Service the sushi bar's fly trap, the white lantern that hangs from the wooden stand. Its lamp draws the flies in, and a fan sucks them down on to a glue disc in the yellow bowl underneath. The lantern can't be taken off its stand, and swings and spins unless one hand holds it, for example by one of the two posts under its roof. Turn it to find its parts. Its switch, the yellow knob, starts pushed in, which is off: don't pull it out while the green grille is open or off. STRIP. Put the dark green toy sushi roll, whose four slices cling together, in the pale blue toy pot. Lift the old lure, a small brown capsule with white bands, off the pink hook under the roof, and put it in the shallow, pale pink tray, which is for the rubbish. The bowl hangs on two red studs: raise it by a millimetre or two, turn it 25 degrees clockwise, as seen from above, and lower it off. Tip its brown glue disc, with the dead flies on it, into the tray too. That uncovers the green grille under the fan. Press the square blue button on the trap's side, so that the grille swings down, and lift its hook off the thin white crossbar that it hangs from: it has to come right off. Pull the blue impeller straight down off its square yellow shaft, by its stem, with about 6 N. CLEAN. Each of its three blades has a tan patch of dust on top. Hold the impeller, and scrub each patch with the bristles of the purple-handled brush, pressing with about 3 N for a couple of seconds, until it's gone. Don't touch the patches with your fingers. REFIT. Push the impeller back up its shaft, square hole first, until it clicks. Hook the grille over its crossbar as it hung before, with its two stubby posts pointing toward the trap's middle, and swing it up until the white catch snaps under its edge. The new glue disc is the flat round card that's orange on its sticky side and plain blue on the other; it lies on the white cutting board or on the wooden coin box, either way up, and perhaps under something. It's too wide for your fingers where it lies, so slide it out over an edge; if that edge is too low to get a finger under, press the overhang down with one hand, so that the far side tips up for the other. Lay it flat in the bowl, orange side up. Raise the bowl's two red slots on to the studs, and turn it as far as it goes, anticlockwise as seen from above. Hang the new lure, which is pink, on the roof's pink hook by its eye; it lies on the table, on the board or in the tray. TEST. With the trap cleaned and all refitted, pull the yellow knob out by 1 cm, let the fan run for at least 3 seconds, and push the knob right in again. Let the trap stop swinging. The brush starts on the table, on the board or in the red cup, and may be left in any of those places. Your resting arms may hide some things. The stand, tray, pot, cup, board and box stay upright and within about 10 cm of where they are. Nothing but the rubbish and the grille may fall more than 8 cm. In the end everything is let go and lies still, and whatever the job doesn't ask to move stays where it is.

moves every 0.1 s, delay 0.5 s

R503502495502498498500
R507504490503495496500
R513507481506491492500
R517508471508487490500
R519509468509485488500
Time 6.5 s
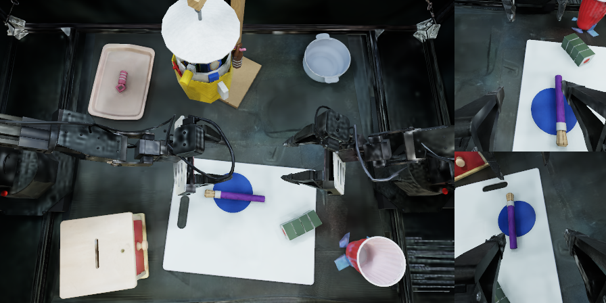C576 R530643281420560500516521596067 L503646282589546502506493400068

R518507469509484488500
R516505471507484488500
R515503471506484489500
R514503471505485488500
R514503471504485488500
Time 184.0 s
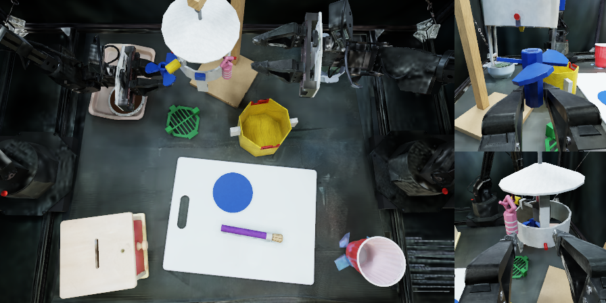C576 R512614326400504507507500600040 L470646330599485498498497400017

R499499508
R499499508
R499500506
R499500504
R499499502
hold
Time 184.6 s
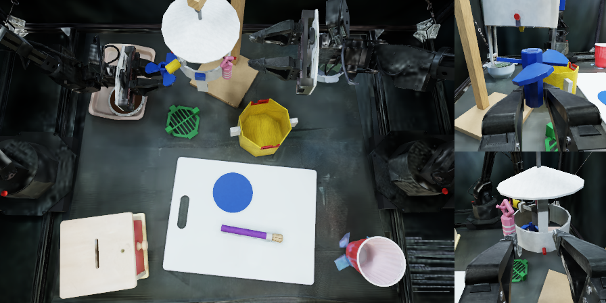C576 R510613327400502507507500600040 L470646330599485498498497400017

hold
hold
hold
R491501502
R483501504
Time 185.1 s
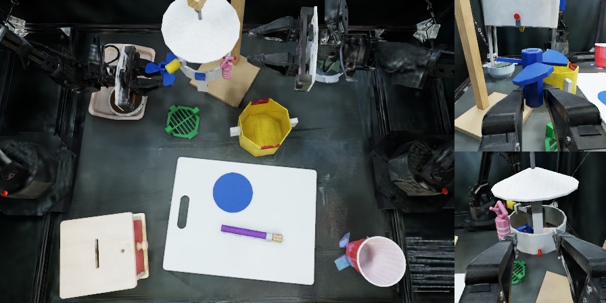C576 R510613328400501507507500600040 L470646330599485498498497400017

R480501503
R486501498
R487500496
R488500497
R487500496
R489500497
R489500497500500499500
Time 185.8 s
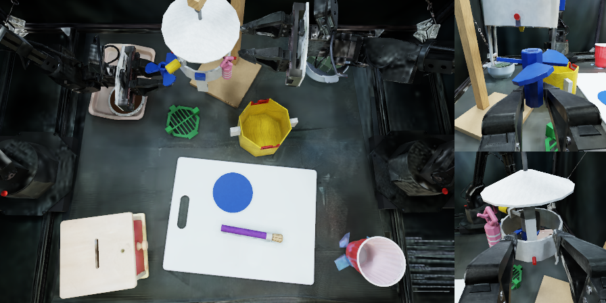C576 R506613331400501509509500600040 L470646330599485498498497400017

R489500496
R489500496
R492500495
R495499495
R497499494
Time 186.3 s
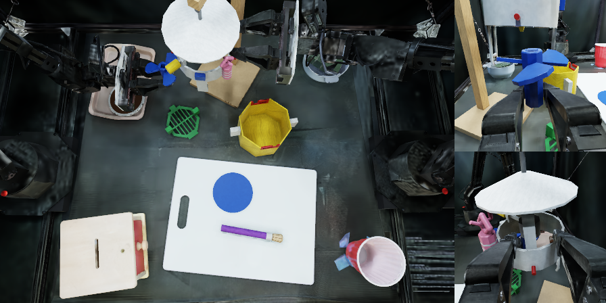C576 R502613332400501509509501600040 L470646330599485498498497400017

R497499494
R497499494
R498500494501498500460
R498500495500498500460
R499500497500499500475
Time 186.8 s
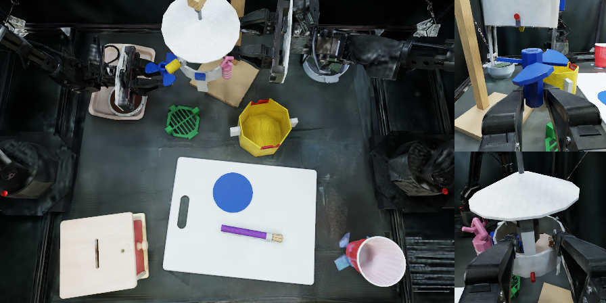C576 R499613333401502510510501599040 L470646330599485498498497400017

R499499498500499500487
R500499498500500500487
R500499499500500500487
hold
hold
hold
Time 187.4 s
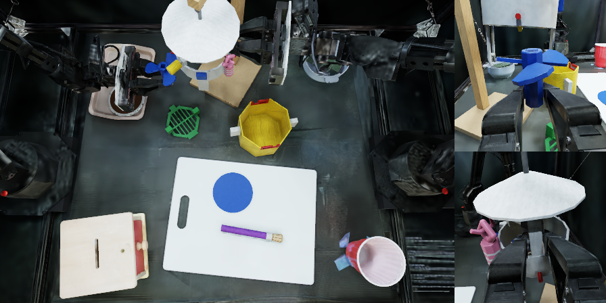C576 R499613332400502509509501600014 L470646330599485498498497400017

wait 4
L503500502501500500490
L507500503502500501490
L517498507505500501490
L526496511507501502490
L531495510506501502490
L530495509505501501490
L525496506504501500490
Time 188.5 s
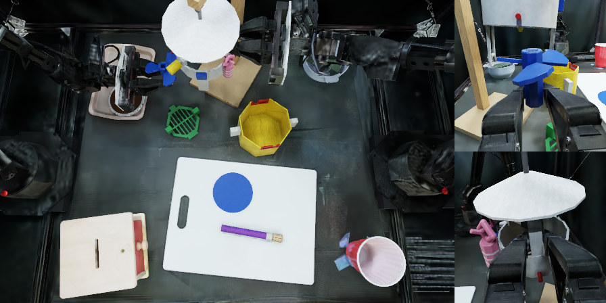C576 R499613332400502509509500600014 L470646330599485498498498400017

L521497504
L518498503
L516500501
L514501500
L512502501
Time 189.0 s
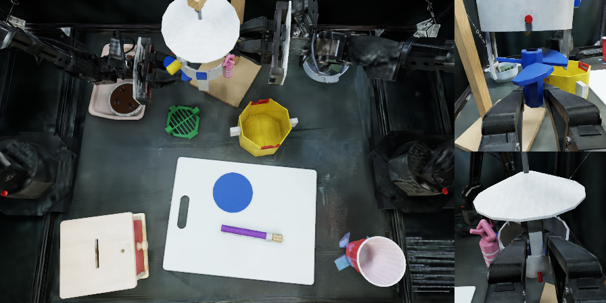C576 R499613332400502509509500600014 L481645333599487496496505400017

L511502502
L510503502
L510503502
L509502501
L506503502
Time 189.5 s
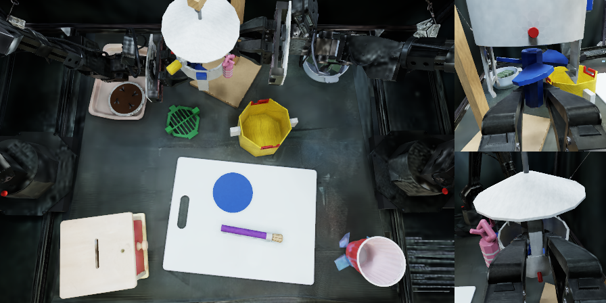C576 R499613332400502509509500600014 L487643333599487495496507400017

L504503501
L503503502
L502503501
L502503502
L502503502
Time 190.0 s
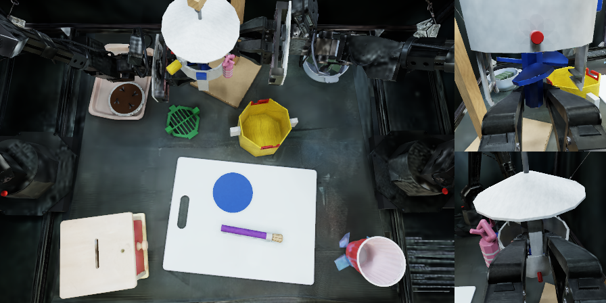C576 R499613332400502509509500600014 L490643333599487495496507400017

L502503501
hold
hold
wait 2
L499501501500495502490
L499501501500491503490
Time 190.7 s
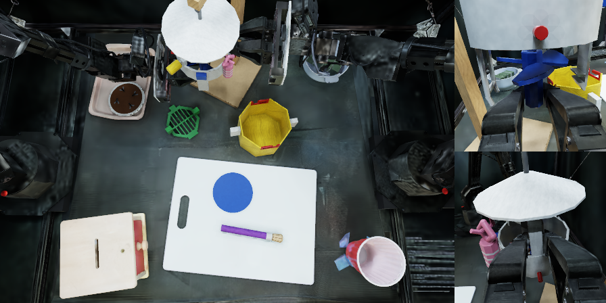C576 R499613332400502509509500600014 L491643334599487495496507400017

L498500498500493502490
L498497497501497501490
L497493499
L497490499
L497489498
L497488498
L497490498
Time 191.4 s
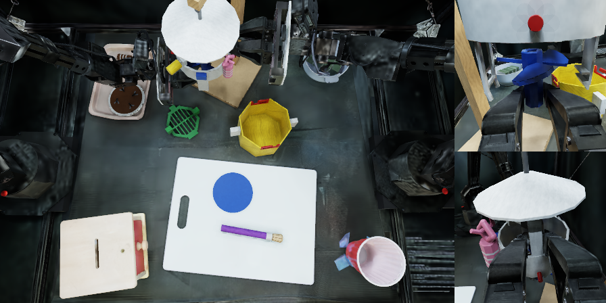C576 R499613332400503509509500600014 L492645334599490502503506400017

L498491497
L498488498
L498486498
L498484498
L498482498
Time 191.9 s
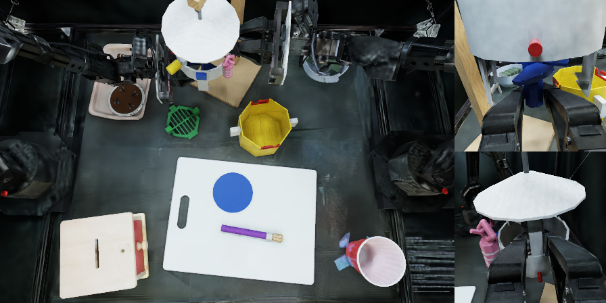C576 R499613332400503509509500600014 L492642334599490503504507400017

L499481499
L499480499501500497490
L499483500
L499486500
L499486500
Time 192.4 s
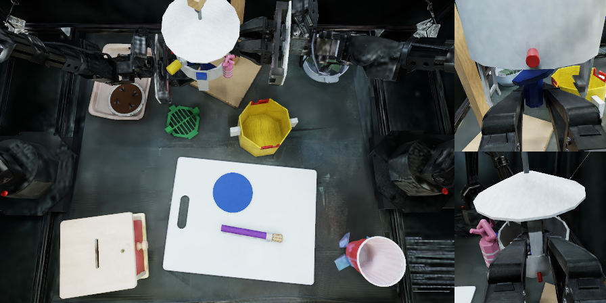C576 R499613332400503509509500600014 L491641334600492503503506400017

L499485500
L499486500
L499488500
L499491500
L499492500
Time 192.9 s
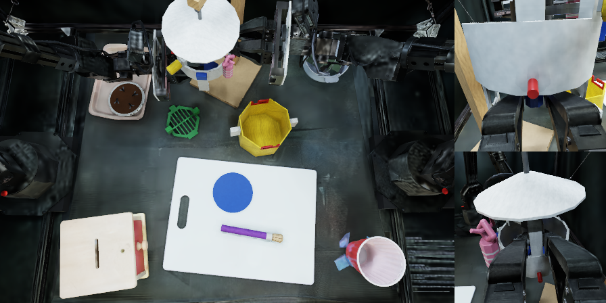C576 R499613332400503509509500600014 L492637333600491503503506400017

L499492500
L499492500
L499492500
L499492500
L499493500
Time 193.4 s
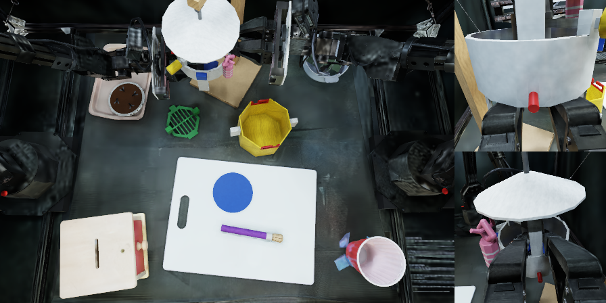C576 R499613332400503509509500600014 L492635333600491502503506400017

L499493500
L500495500
L500500500500500500490
L500500500
hold
hold
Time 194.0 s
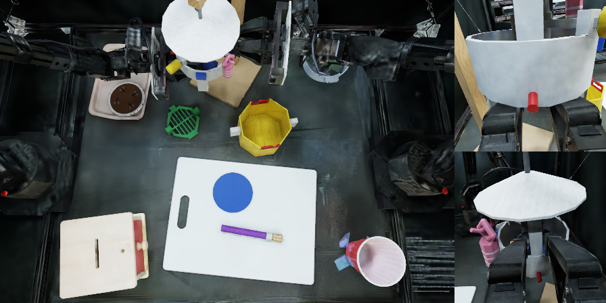C576 R499613332400502509509501600014 L491635333600491503503506400017

L500502500
L500504500
L500504500
L500504500
L500505500
L500505500
L500505500
L500505500
L500504500
L500505500
L500507500
L500509501
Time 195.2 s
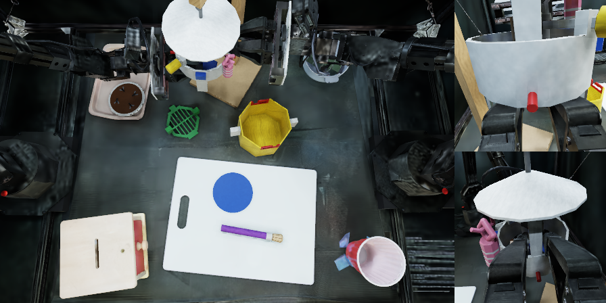C576 R499613332400502509509501600014 L491634333600491503503506400017

L500508500
L500507501
L500507501
L500507501
L500507501
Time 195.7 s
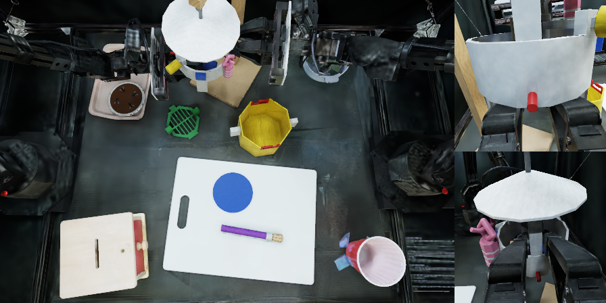C576 R499613331400503509509500600014 L491634332599490503503507400017

L500507501
L500506501
L500505501
L500505501
L500505500
L500505500
L499504500499500502519
L499503499499500502519
L499503499499500501515
L498499499
L490500498
L482501499
L469504498
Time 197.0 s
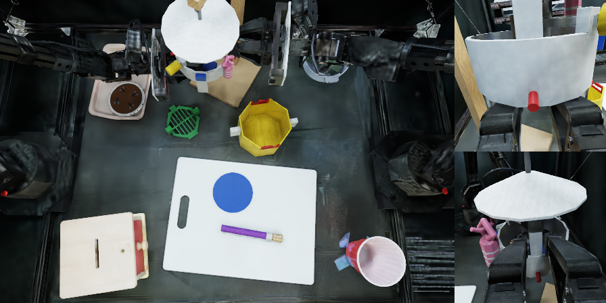C576 R498613331400503508508500600014 L492635332600490503503507400026

L461505497
L468501496
L476498483500497501500
L481497469500495502500
R501501499499500500490 L485500463500494504500
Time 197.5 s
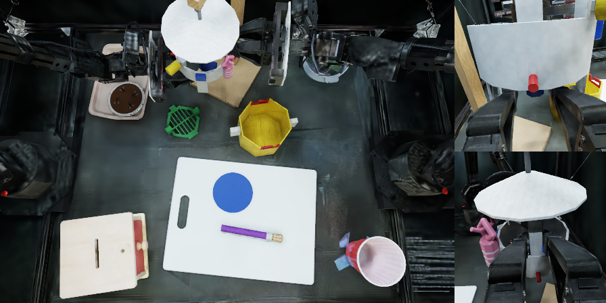C576 R498613331400503508508500600014 L488638332600492503503506400035

R502501498497500499490 L489504463499493505500
R502501497496500498490 L486511466498489507500
R504501497496500498490 L481518467497487508500
R504502497497500497490 L483516475497489507500
R504501499 L482516480498489507500
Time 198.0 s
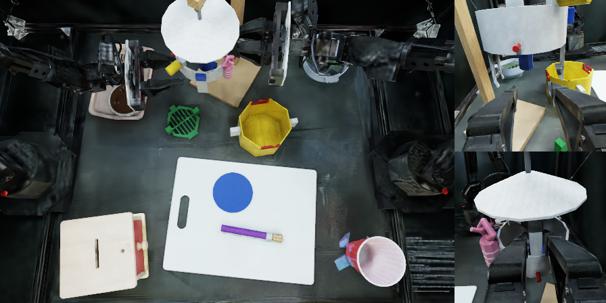C576 R498613331400503508508501600014 L476640328599494509509506401035

R503501500 L481517483498488507500
R503502500 L479520479498488508500
R503502500 L478521479498488508500
R503502500 L476525479497486509500
R502502501 L473528479497485510500
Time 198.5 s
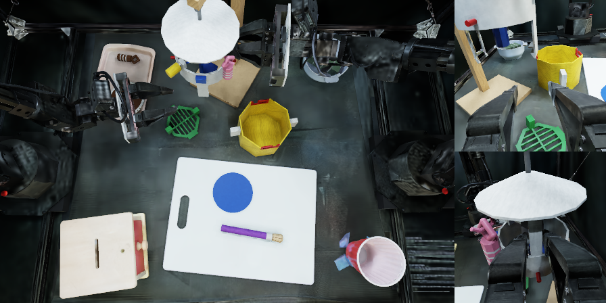C576 R499613330400504508508506600014 L471646315597506525525505403035

R502502501 L476522484498488508500
R501502500 L479519489499489507500
L479519493499489508500
L482519489499490508500
L485516490499491506500
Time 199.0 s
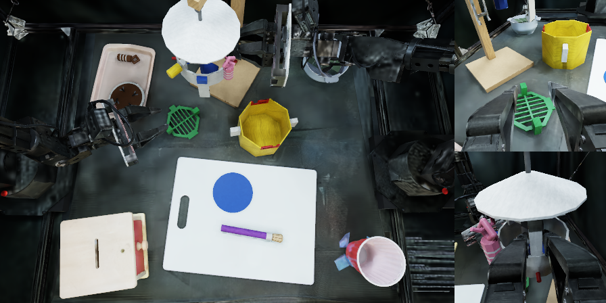C576 R499613330400505508508506600014 L464656307588518543543505410035

L489512493499494504500
L496509500500496503500
L501507504500497502500
L503506505
L504505506
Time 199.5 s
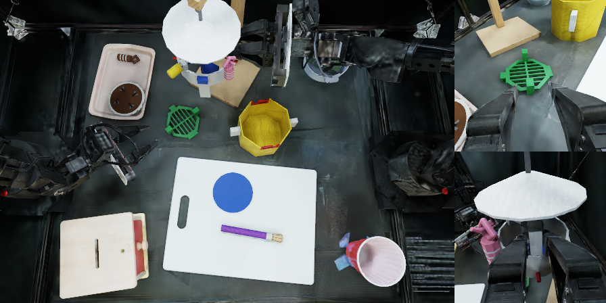C576 R499613330400505508508506599014 L456665301577530556557508418035

L503505506501499501500
L504504506
L504504505
L502502503
L501500502
